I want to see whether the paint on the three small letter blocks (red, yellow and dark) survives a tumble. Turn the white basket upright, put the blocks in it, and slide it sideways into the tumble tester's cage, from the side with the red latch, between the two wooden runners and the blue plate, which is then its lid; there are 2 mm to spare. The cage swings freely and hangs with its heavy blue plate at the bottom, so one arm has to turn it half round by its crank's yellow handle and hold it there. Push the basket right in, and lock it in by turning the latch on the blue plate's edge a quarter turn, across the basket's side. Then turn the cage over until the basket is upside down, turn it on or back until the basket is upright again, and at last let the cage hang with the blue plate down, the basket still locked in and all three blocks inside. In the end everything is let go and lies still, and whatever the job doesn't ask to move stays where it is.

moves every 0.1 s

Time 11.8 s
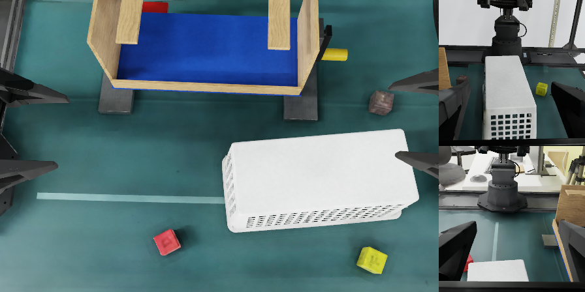C573 R544594284400497506506496600068 L462597282600496498497495400067

R499491509501502505495 L503508499495499501495
R498483518502505509495 L506517499490497502495
R499476525505505513484 L510527497484496504490
R499480517506501510486 L508520498486497503492
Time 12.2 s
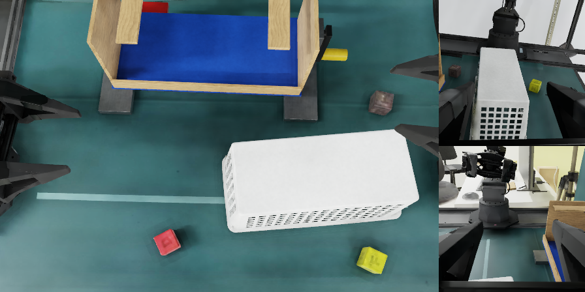C573 R544589290401487509510496599054 L465603281600499499499484401058

R499475518508497512493 L508524499485496503495
R498490510506490504490 L510529500482494504492
R500503507503485497490 L512535497479494505492
R502518500500484489488 L513536497479494505488
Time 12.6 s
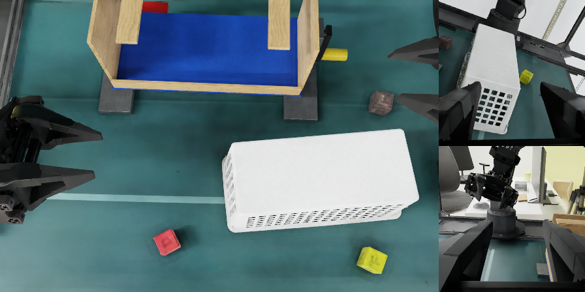C573 R543589294401485497498496600039 L468613280600505505506461408047

R504525498497485486493 L513536498480494505492
R506527497494488484492 L512536498480494504489
R508526498492490484495 L512535498480494504492
R511526500491492484494 L512534497481495504488
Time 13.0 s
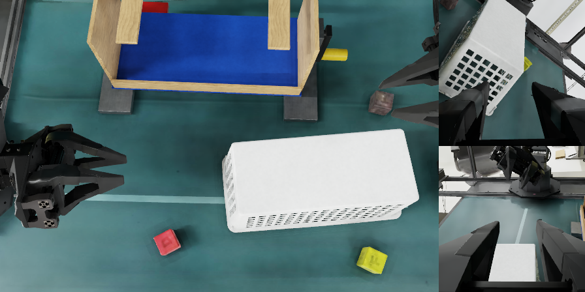C573 R546601292402504482483509598029 L473627279599514510516438423033

R513525501490493484500 L512535496481495504491
R515524501489494484494 L513533496480495504488
R516523501489495484495 L514530495480495503492
R517522501489496484494 L516529495480495502489
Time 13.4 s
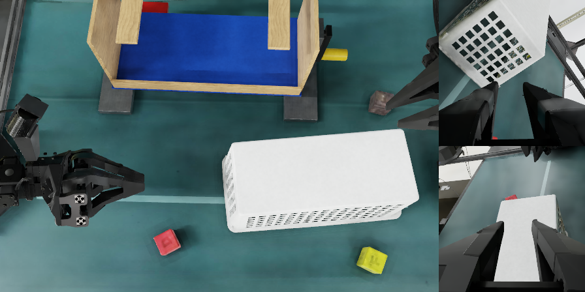C573 R551611291406522473479529594021 L477641277596524511526421444018

R518521501488497484500 L516530496480495502492
R519519500488498484495 L516530496481495503491
R520518500487499484500 L515529497481495503494
R520517500487500484495 L514525499483495502491
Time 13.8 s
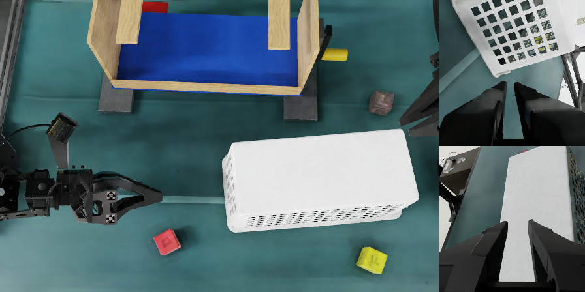C573 R559620290414536465486549586015 L481653274594532509534412467003

R521515500487500484500 L513521501485495501494
R522513499487500485500 L509510502491497500500
R522512499487501485500 L506500503497498499500
R523511497487501485500 L504496503
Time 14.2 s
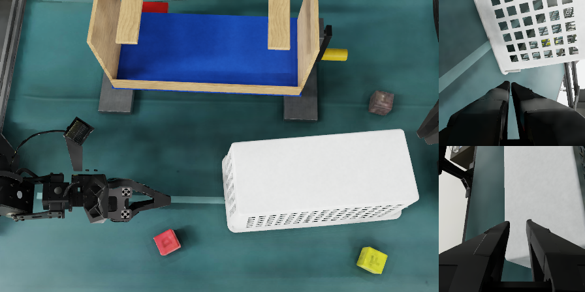C573 R567626289422546457498566575013 L483658274593535509536410477000

R523510497487501485500 L503496503
R523508497487502485495 L503495503
R523508497487502485495 L503495502
R522508496486503486500 L502496502
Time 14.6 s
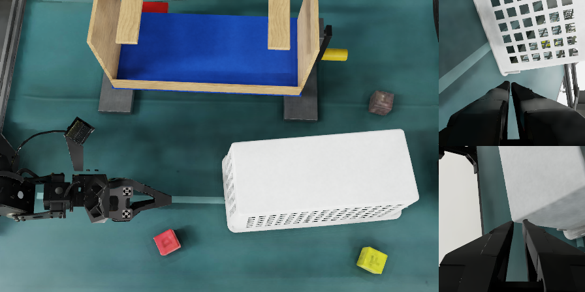C573 R575630286432553449515578561006 L484658274593535509536410477000

R521509496485503486500 L502496502
R516518498485503487494 L501496502
R512527499485503488494 L501497501
R501535498490503492500 L500498500
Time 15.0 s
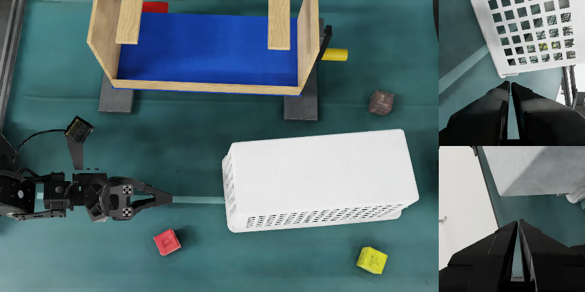C573 R581638286439553442531584545000 L484657275593535510536409478000

R493536497495502496500
R490533496
R490527496499500501500
R493517497
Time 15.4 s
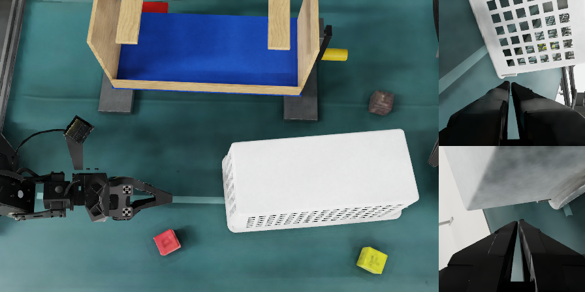C573 R579649286439553441534585541000 L484657275593534510536409478000

R495514495500500500500
R496513494
R497513493
R498510494501499500500
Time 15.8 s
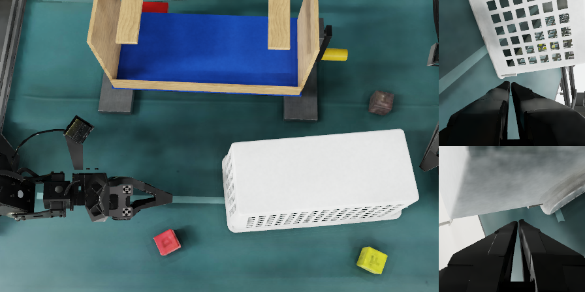C573 R578653285440554441535584541000 L484657275593534510536409478000

R498509495
R498508494501499500500
R498508494
R498508494500499500500
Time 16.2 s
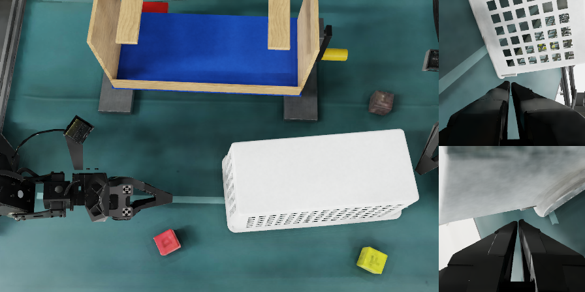C573 R577656284441555441536584541000 L484657275593534510536409478000

R498506495
R499503495
R500501496
R500500495
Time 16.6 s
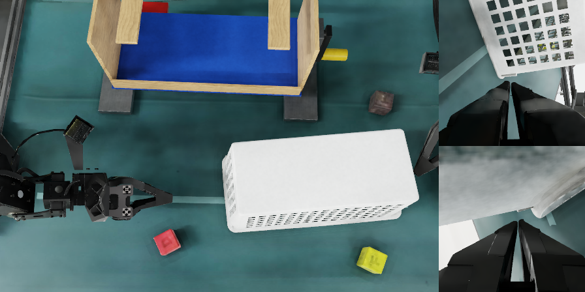C573 R577657284441555440537584541000 L484657275593534510536409478000

R500500495
R500500496
R499499497
R500499498
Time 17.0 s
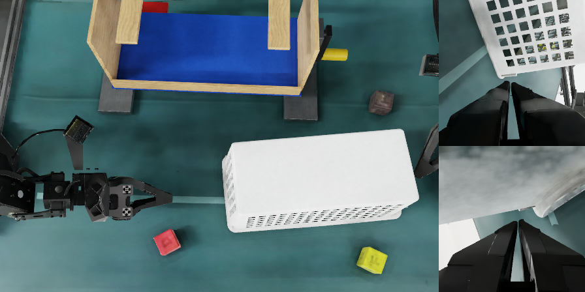C573 R577657283441554440536584541000 L484657275593534510536409478000

R500499500
R500500500
hold
hold
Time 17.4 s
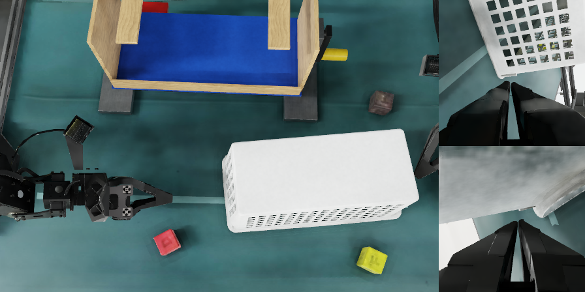C573 R577657283441555440536584541000 L484657275593534510536409478000

R495499501
R490497502
R483497503500502501500
R477496506501504502500
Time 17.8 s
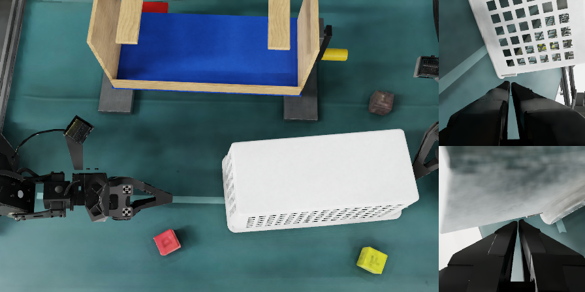C573 R573656282440553440535584540000 L484657275593534510536409478000

R470498506502508504500
R467499505502510505500
R476499503501508504500
R479500501500508504500
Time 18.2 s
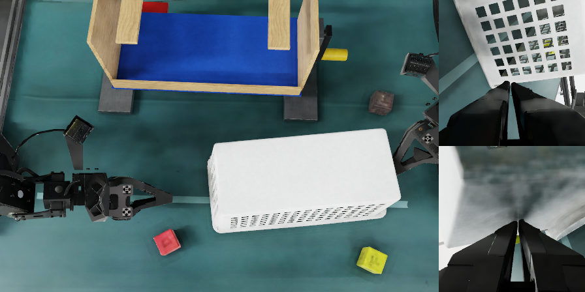C573 R564656283432551447534585539000 L484657275593534510536409478000

R480500501500508504500
R481501500500507503500
R484501500500506503500
R490501500500504502500
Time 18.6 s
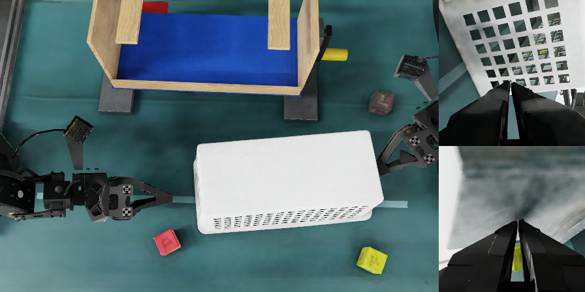C573 R558655283426548453533587537000 L484657275593534510536409478000

R492501500499503501500
R492501500499503501500
R491501500500503501500
R491501500500504501500
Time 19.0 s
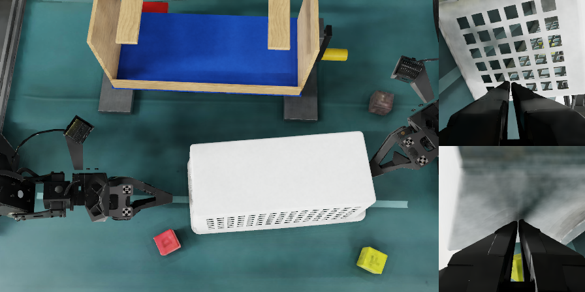C573 R555655283424547455532587536000 L484657275593534510536409478000

R491501501500504501500
R493502501
R496502501
R498501500
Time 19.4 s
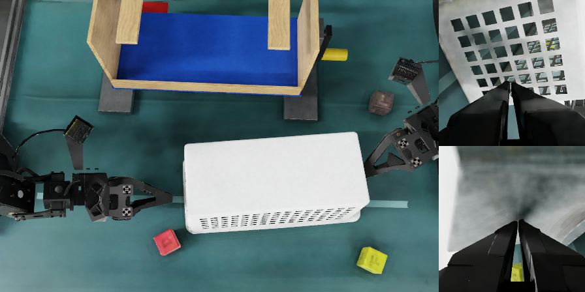C573 R553655283422546457533588535000 L484657275593534510536409478000

hold
hold
hold
hold
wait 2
